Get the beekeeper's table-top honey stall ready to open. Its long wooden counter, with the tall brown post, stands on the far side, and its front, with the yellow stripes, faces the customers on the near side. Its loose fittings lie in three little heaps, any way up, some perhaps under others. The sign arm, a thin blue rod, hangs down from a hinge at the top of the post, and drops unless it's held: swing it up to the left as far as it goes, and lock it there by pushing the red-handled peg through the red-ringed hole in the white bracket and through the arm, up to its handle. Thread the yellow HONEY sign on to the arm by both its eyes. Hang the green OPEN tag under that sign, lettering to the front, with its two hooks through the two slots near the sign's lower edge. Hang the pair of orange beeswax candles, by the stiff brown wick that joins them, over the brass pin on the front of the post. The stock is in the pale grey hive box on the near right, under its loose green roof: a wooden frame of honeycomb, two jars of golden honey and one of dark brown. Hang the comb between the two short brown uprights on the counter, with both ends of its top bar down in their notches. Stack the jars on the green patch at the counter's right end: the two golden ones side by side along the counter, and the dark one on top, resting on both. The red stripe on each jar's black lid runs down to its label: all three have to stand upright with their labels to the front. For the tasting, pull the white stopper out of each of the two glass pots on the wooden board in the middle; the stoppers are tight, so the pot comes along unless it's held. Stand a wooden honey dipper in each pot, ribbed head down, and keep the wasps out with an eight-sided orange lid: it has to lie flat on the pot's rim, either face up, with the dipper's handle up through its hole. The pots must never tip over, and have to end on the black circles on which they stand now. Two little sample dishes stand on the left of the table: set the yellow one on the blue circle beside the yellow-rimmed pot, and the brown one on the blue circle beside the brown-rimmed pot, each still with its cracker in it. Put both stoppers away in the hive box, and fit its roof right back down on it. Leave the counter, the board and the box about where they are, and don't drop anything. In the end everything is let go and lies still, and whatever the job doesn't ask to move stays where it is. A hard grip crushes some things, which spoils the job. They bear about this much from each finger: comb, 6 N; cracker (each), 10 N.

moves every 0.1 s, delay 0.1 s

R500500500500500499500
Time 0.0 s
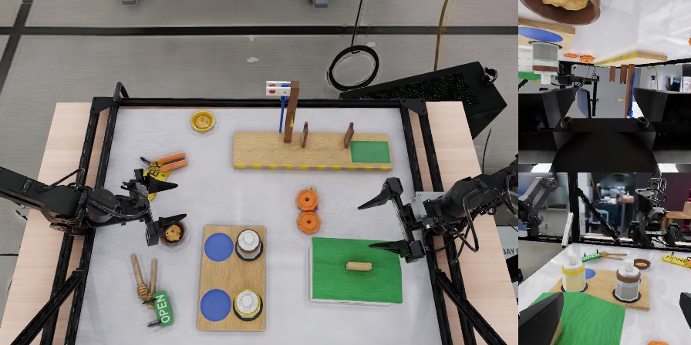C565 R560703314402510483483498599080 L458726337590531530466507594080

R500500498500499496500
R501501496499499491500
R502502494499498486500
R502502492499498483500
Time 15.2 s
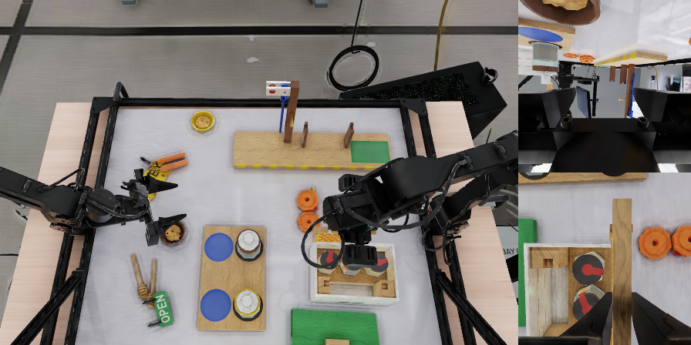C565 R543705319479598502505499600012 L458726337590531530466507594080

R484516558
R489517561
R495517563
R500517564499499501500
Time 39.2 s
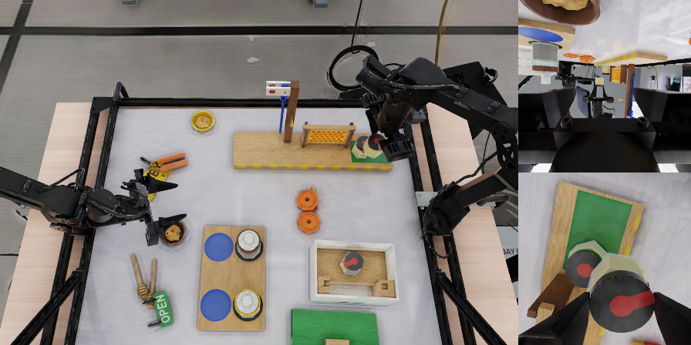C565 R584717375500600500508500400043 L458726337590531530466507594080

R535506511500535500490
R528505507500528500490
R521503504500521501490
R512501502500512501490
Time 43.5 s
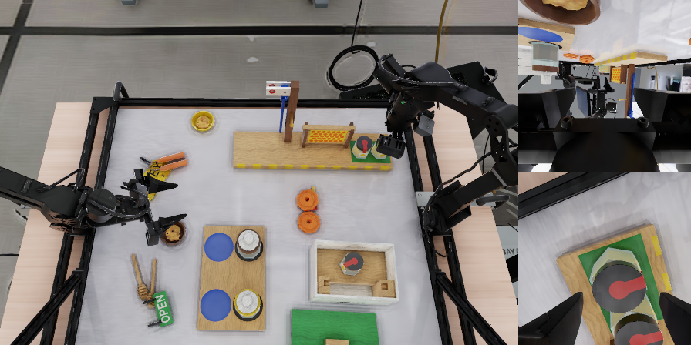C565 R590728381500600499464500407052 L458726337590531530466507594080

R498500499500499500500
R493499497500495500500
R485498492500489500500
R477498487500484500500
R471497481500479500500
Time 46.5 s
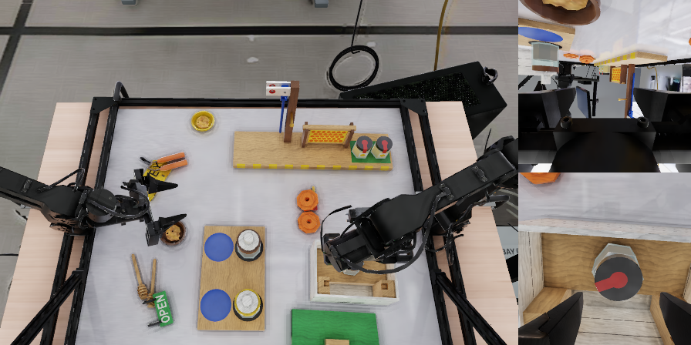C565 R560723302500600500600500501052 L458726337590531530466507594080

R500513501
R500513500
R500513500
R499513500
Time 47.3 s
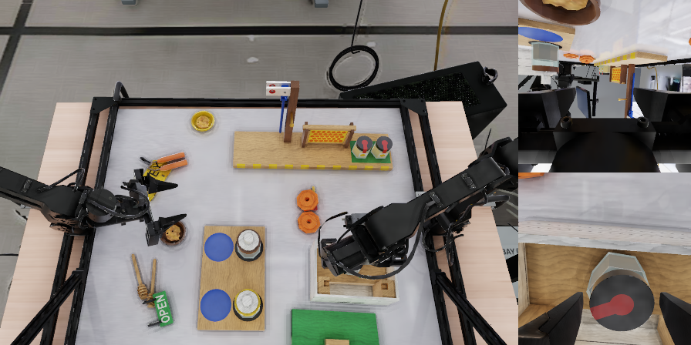C565 R560731302500600500600500502052 L458726337590531530466507594080

hold
R500500500500499500483
R500500500500499500483
R500500500500500500489
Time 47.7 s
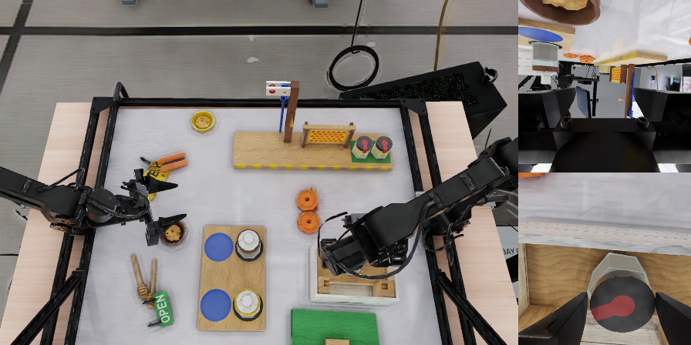C565 R560731302500600500600500502043 L458726337590531530466507594080

R500500500500500500493
R500500500500500500493
R501501501500500500493
R500493500
R501487500
R500471500
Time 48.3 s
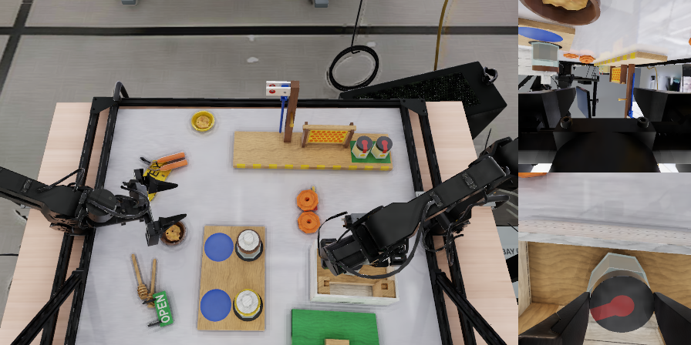C565 R560729302500600500600500502043 L458726337590531530466507594080

R500460501
R502453507
R505453514
R506459518
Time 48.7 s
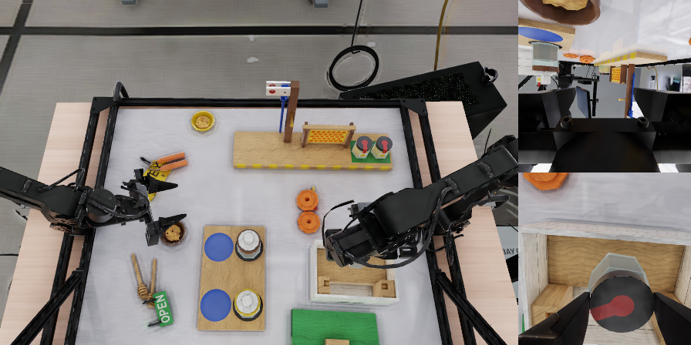C565 R561710305500600500600500502043 L458726337590531530466507594080

R506466519
R503482512
R501494504
hold
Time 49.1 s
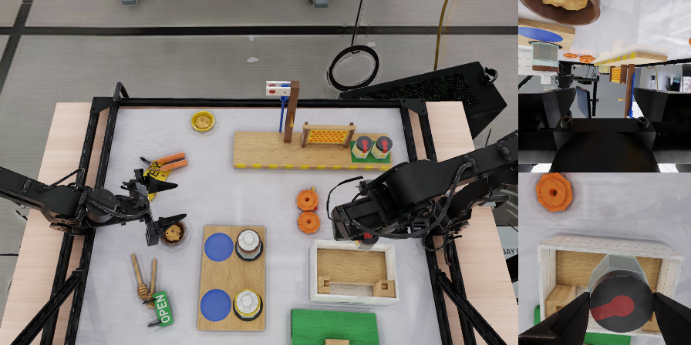C565 R562704310500600500600500503043 L458726337590531530466507594080

hold
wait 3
R499500502500499500490
R498501505500497499490
R497501508500496500490
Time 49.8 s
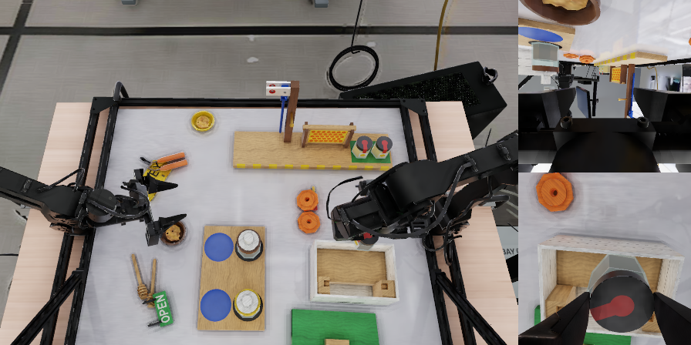C565 R561704311500600500600500505043 L458726337590531530466507594080

R496501511500495500490
R496502514500494500490
R496503516500493500490
R495503518500492499490
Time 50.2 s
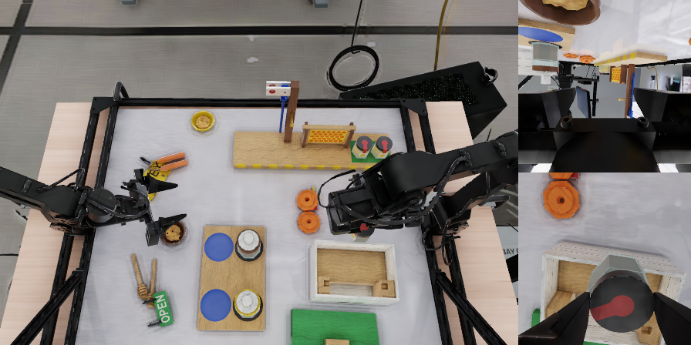C565 R559705317500600500599500513043 L458726337590531530466507594080

R495503520500491500490
R496503522500490500490
R497504524501489500490
R497504526500489500490
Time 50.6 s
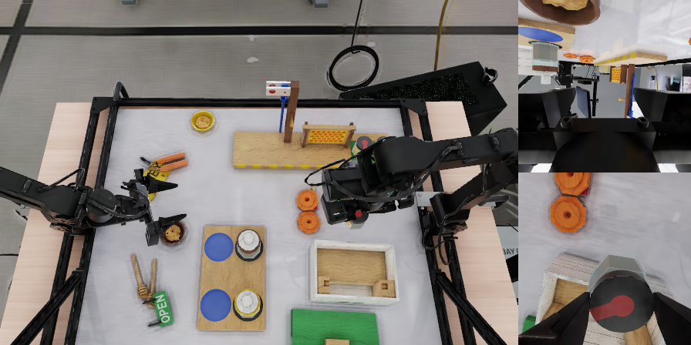C565 R558706324500600500597500525043 L458726337590531530466507594080

R498505527500489500490
R499504529500488500490
R501505529500487499490
R502505530500487499490
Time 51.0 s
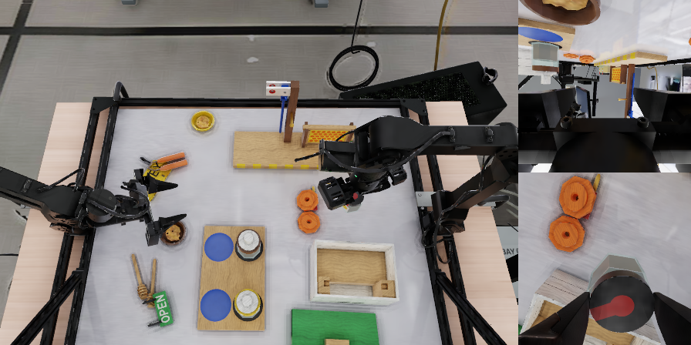C565 R557707336500600500591500541043 L458726337590531530466507594080

R504505531501486499490
R506505532501486500490
R508505531500487500490
R509505531500487500490
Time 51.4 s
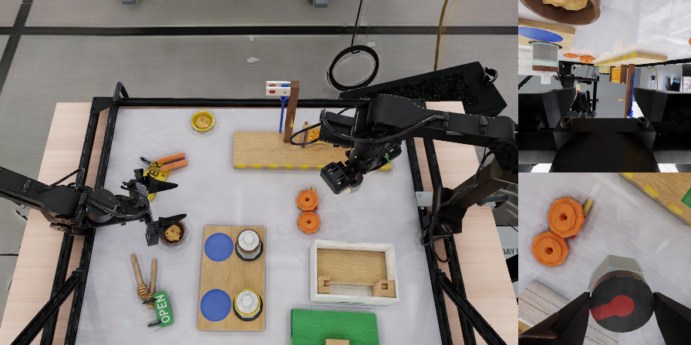C565 R559710348500600500582500557043 L458726337590531530466507594080

R510505530500487500490
R512505530500486500490
R514505529500487499490
R515505528500487499490
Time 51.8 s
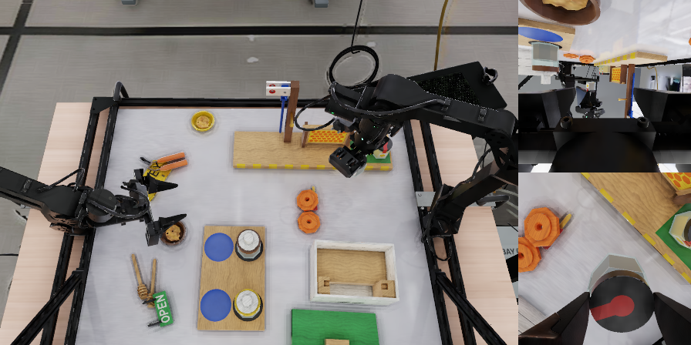C565 R565712362500600500569500573043 L458726337590531530466507594080

R516506525500488499490
R516505524500488500490
R517505522500488500490
R516504521500489500490
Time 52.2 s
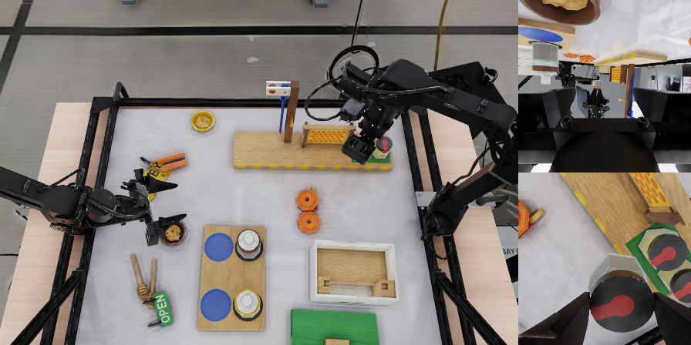C565 R570713370500600500557500582043 L458726337590531530466507594080

R516504519500490500490
R516503517500490500490
R515503514500491500490
R514503512500493500490
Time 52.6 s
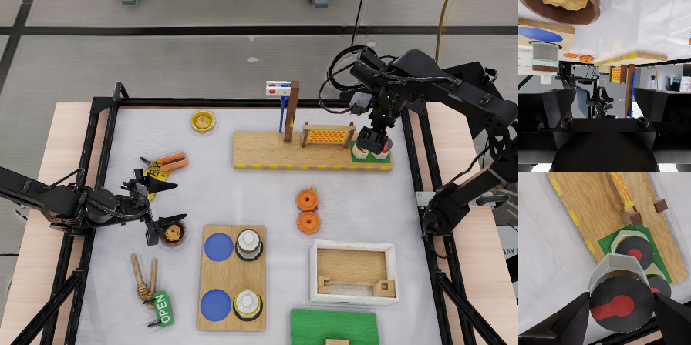C565 R577715377500600500546500589043 L458726337590531530466507594080

R512503510500494499490
R510502509500494499490
R508502507500495500490
R506502505500497500490
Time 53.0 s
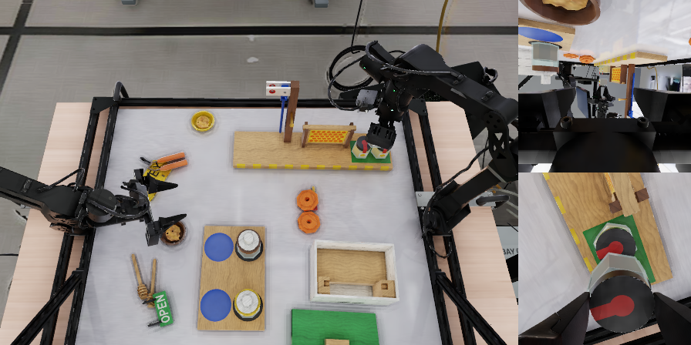C565 R581716381500600500538500592043 L458726337590531530466507594080

R503501503
hold
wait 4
R501505500
R501510500
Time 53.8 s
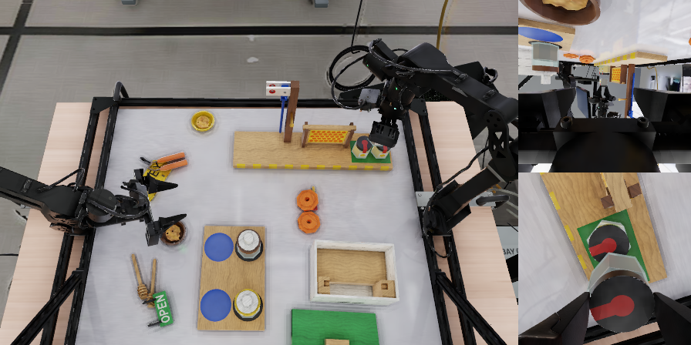C565 R582716381500600500538500593043 L458726337590531530466507594080

R500513500
R500512500
R500509500
R500506500
